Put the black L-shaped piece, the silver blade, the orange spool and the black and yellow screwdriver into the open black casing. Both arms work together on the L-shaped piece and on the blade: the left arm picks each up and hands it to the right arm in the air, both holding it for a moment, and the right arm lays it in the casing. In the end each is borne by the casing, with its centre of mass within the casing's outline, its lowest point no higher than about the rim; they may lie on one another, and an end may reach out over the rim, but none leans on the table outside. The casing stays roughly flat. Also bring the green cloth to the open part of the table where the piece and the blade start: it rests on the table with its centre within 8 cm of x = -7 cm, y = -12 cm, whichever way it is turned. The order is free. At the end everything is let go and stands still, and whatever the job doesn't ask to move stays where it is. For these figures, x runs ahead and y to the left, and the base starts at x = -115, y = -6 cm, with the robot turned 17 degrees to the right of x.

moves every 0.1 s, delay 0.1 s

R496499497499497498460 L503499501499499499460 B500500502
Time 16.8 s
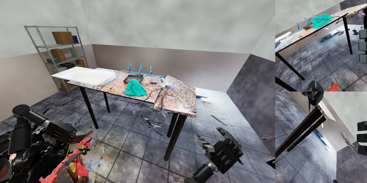C533 R616649341499563578400500499114e623644247 L388646359499534594600498501114e356631293 E500534

R494499493497493495460 L505497502497498498460
R487495486494485489496 L513493506495496496480e494494504
R480492481493479485489 L519490509493494494471e493493505
R476491477492475482507 L528486513489492491509
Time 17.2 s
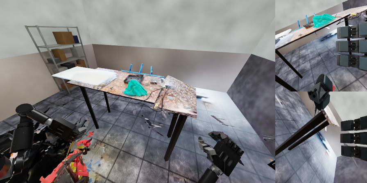C533 R610646337493568573403513479064e634640243 L393643361496541591599493508046e358631295 E500534

R475491475491474481500 L534483515487490490500
R474491474490473480500 L539479518487490488500
R474491475490473480500 L541479519486489487500e522498519
R474490475490473480500 L542479519486488487500e524498517
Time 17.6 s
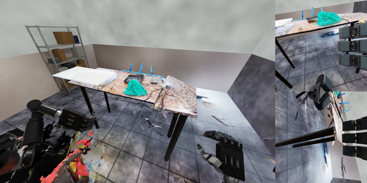C533 R599641326489579560425533442065e657625240 L410636368492560579594479526046e365629303 E500534

R474490475490473480500 L541480518486488487500
R474491475490473481500 L541480519485489487500
R474491475491473481500 L541480519485489488500
R474491475491473480500 L541480518485488488500
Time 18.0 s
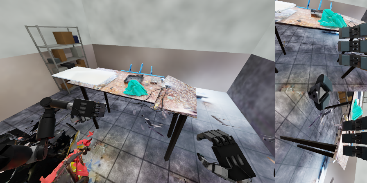C533 R588637316493589545464540415065e676605247 L427628375493578562583470547046e377629308 E500534

R474491475490473480500 L541481518485488487500
R474491475490473480500 L540481518486489487500
R474490475490473480500 L539481518486489488500
R474490476490473480500 L535484516487490490500
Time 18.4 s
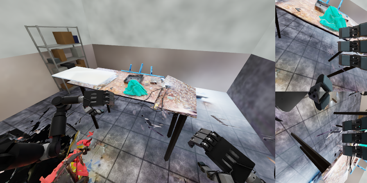C533 R576632306505595532511531406065e686583260 L445620383500590543568468566046e391629311 E500534

R474491475490473480500 L530486514489491491500
R477493476491476483500 L523489510491493492500
R483498479492475486500e495459521 L518490508492494494500
R491502487495486489500 L509495504496497497500
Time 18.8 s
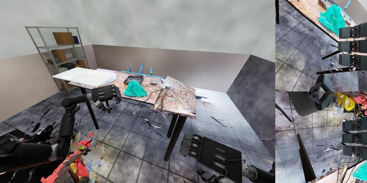C533 R564633294514596524548514413065e685572264 L455619387508595531557470577046e398629309 E500534

R497497499500498493500 L502498501
R496496497499499495500 L502499500498500499500
R494496495498495495500e496503490 L504498501497499499500
R497496498499497497500 L502498501
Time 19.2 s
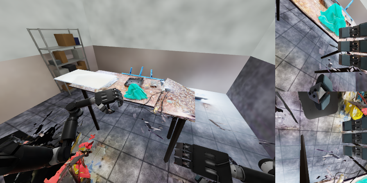C534 R566643289522595523554508416065e687582257 L459629385509595530555471578046e404633303 E500534

R500497503
L498501500
L498501500
hold
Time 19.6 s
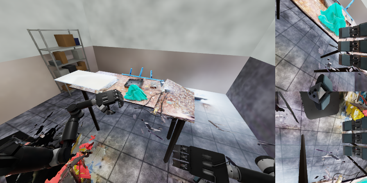C534 R562644289523594524554508416065e683584256 L457631385509595529555471578046e401633303 E500534

hold
B505500502
B510499503
B515499504
B518498505
B519498505
B519497506
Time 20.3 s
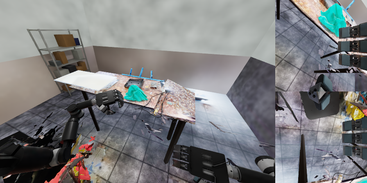C533 R565642298522594524555508417065e686582266 L458629392509595529554471579046e403631309 E500534

B519497506
B519497506
B519497506
B519497506
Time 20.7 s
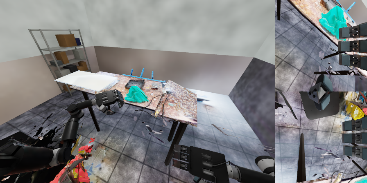C534 R565648292522594524555508417065e686587259 L458634386509595529554471579046e403637303 E500534

B520497506
B520496506
B520496506
B520496506
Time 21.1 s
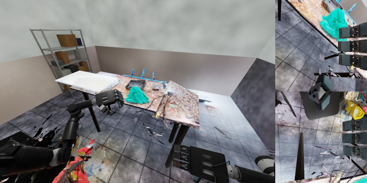C533 R566645293522595524555508417065e687584260 L460631388509595529555471579046e404633305 E500534

B519497506
B519497506
B519497506
B519497506
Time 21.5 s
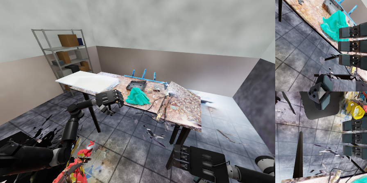C533 R565646295522595524554508416065e686585262 L459632390509595529555471578046e403634308 E500534

B519497506
B519497506
B519497505
B520496505
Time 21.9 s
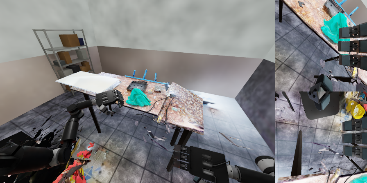C534 R566647293522595524555508417065e688586261 L460633388509595529555471579046e405636305 E500534

B520496506
B520496506
B520497506
B519497506
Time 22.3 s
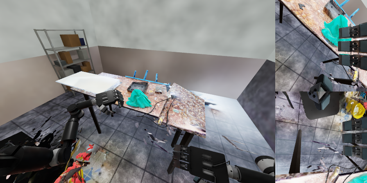C534 R565652293522595524555508417065e686591261 L458638388509595529554471579046e403640305 E500534

B519497506
B519497506
B519497506
B519497506
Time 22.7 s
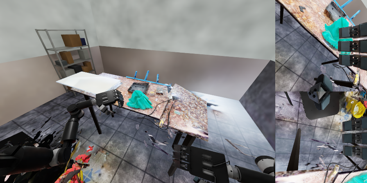C534 R561648290522595524556508417065e683587259 L454634384509595529554471579046e399637301 E500534

B519496506
B519496506
B520496506
B520497506
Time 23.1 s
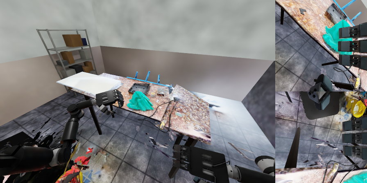C534 R563643294523595524554508416065e685582261 L458629390509595529555471578046e402631308 E500534

B520497506
B519497506
B519497506
B519497506
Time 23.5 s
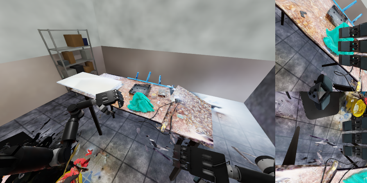C533 R564647293522595524556508417065e686587262 L457634387509595529554471579046e403636304 E500534

B519497506
B519497506
B519496506
B519496506
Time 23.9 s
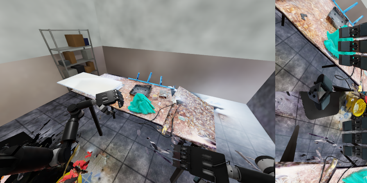C533 R563644296522595524555508417065e685584263 L457631391509595529555471579046e402633308 E500534

B520496506
B520497506
B520497505
B519497506
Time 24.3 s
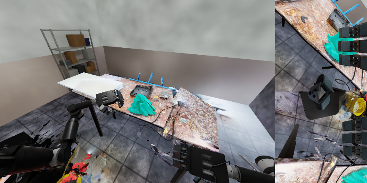C534 R563646289523595524554508416065e685586255 L458633385509595529555471578046e402635302 E500534

B519497506
B519497506
B519497506
B520497506
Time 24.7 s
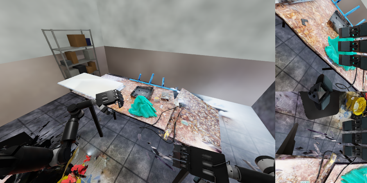C534 R565645291522595524555508417065e686584258 L458631385509595529555471579046e403633303 E500534

B520497506
B519497506
B519497506
B519497506
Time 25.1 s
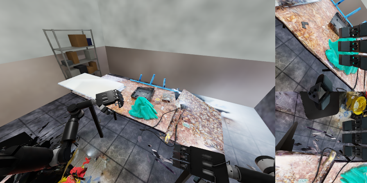C533 R568647295522595524555508417065e689587263 L461634390509595529555471579046e406636308 E500534

B519497506
B520498506
B520498506
B520498506
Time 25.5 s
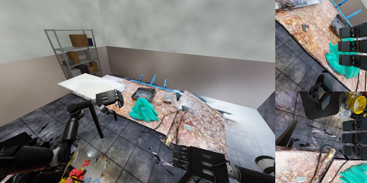C534 R567647295522595524555508417065e688586263 L460633389509595529554471579046e405635306 E500534

B519498506
B519498506
B519498506
B519498506
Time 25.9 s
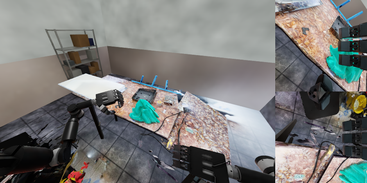C533 R563648291522595524555508417065e685587258 L457634387509595529555471578046e402636304 E500534

B520499506
B520499506
B520499506
B520499506
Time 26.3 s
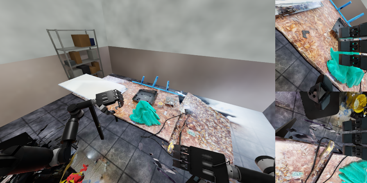C534 R564646293522595524555508417065e685585261 L457632388509595529555471579046e402635306 E500534

B520499506
B519499505
B519499505
B519499506
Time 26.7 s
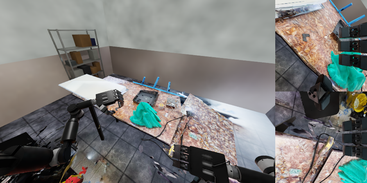C534 R564647292523595524554508416065e685587258 L458634388509595529556471578046e402636306 E500534

B520499506
B520499506
B520499506
B520499506
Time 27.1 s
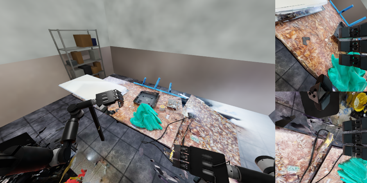C533 R562640294522595524555508417065e683580262 L455627389509595529554471579046e400629306 E500534

B520499506
B519500506
B519500506
B519500506
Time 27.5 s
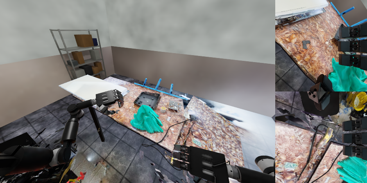C534 R565646293522595524555508417065e687586261 L459632388509595529555471579046e404635305 E500534

B520499506
B520499506
B520499506
B520499506
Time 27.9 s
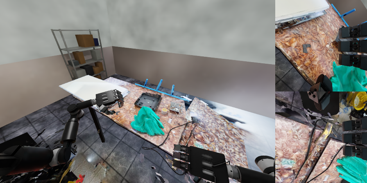C534 R569645295522595524555508417065e690585263 L462632389509595529554471579046e407634306 E500534

B520499506
B520499506
B519499506
B519499506
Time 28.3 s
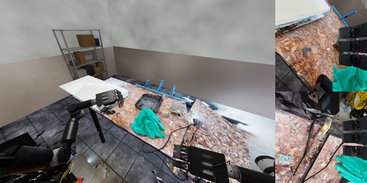C533 R560648291522595524554508416065e681588258 L454635386509595529555471578046e398637304 E500534

B519499506
B520499506
B520499506
B520499506
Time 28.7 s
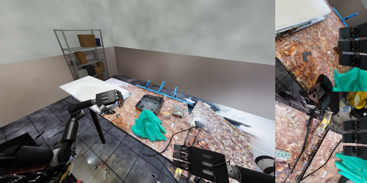C534 R565646292522595524554508417065e686586259 L459633387509595529555471578046e404635305 E500534

B520499506
B520499506
B520499506
B520499506
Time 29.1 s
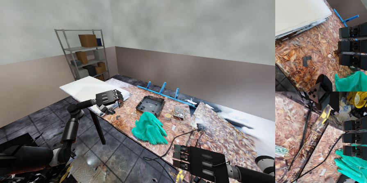C534 R563652291522595524555508417065e685591258 L457638386509595529555471579046e402640303 E500534

B519499506
B519499506
B519499506
B520500505
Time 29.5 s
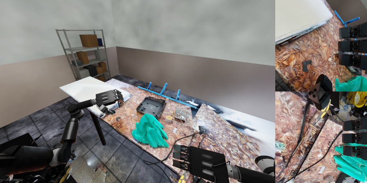C534 R569649293522595524555508417065e690588261 L462635387509595529554471579046e407637304 E500534

B520500505
B515500504
B510500503
B505500502
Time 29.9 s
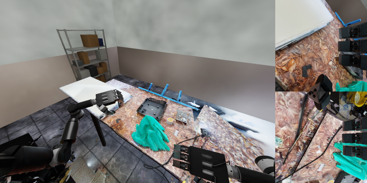C534 R564648295522595524555508417065e685587262 L457634390509595529554471579046e402637307 E500534

hold
hold
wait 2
R501505497501501503478 L499507499500499500500
R501509495502503506478 L499513498500497500500
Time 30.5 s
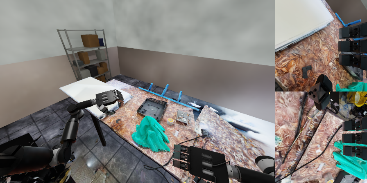C534 R564648294521595523554509416039e685588260 L457635389509595529555471579046e403638305 E500534

R502519490505507511500 L497530496500495500500
R502528486506510516500 L495543495500493500500
R502529484506509516500 L495545493499493499500
R501524486506508515500 L496540494500494499500
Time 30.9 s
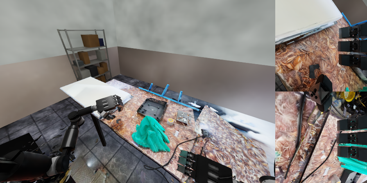C534 R565659290505596529540524412043e683594252 L455650388506595530547471583046e404642297 E500534

R500516490504506511500 L497528496500496500500
R500510494503504507500 L499517497499497500500
R500504498501502503500 L500508499
L500502499
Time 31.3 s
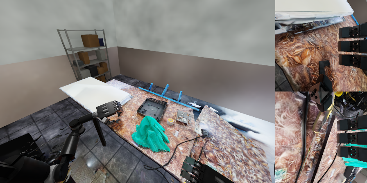C534 R565664287496594533531532411043e679602244 L455659387505595530543471585046e405644291 E500534

hold
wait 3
R502507499 L502502506
R503513498 L505504511
R502513497 L509506518
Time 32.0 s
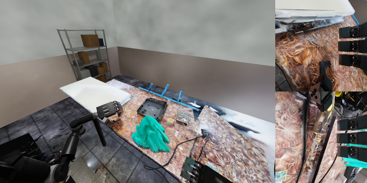C534 R566667286497595532531531410043e679603243 L455660389505595530543471586046e406643293 E500534

R502511497 L512507523
R502510498 L509507517
R502508499 L505507510
R500504499 L502508505
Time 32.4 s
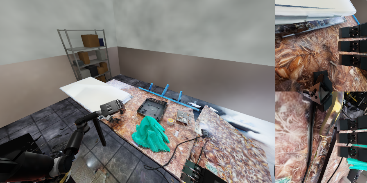C534 R567671285497595532531532410043e677605243 L459663395505595530543471586046e407641298 E500534

L501508502
L500508500
L500507500
L498503495500503500500
